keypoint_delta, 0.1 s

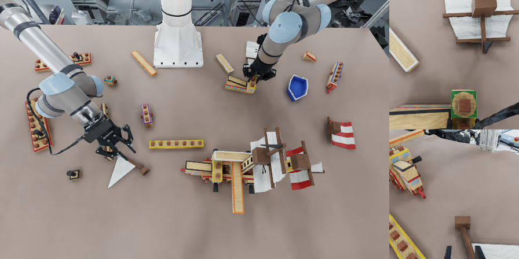R -211 637 191, 54 71 -45, -71 9 -70, 34. L 294 622 540, 5 98 20, 97 -1 -22, 31. Camera 704, 4 91 42, 100 -5 0

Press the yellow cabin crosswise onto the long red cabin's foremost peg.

R500500500503499503497500497 L500504500470500507530500493
